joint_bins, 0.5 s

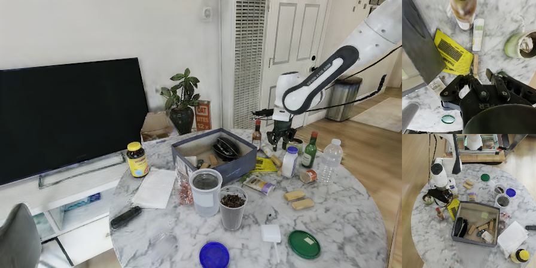R joints -46 40 26 -108 -26 143 -155, 578 -229 88, -1 0 -100, -51 -86 0, 44. Camera 247 571 577, 66 -60 -45, -69 -72 -5

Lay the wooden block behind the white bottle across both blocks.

130 144 124 134 116 136 135 126
